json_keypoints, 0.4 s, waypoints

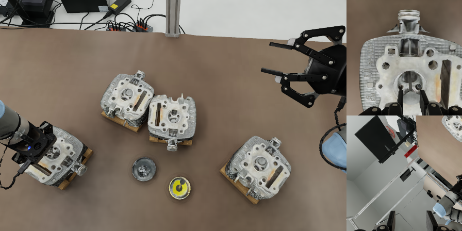R 476 -208 518, 36 91 -19, -70 13 -70, 44. L 378 364 139, -1 2 -100, -89 46 2, 25. Camera 210 -29 846, 40 -1 -92, 4 -100 3
{"right": {"points": [432.8, -318.2, 540.7, 497.9, -212.4, 540.3, 453.3, -204.3, 495.6]}, "left": {"points": [379.0, 361.3, 258.9, 357.8, 374.1, 139.3, 398.1, 353.5, 138.5]}}

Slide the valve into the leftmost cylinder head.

{"right": {"points": [432.6, -318.2, 540.9, 497.7, -212.5, 540.4, 453.1, -204.4, 495.6]}, "left": {"points": [376.3, 356.3, 247.7, 366.2, 363.4, 127.9, 384.4, 354.1, 127.5]}}
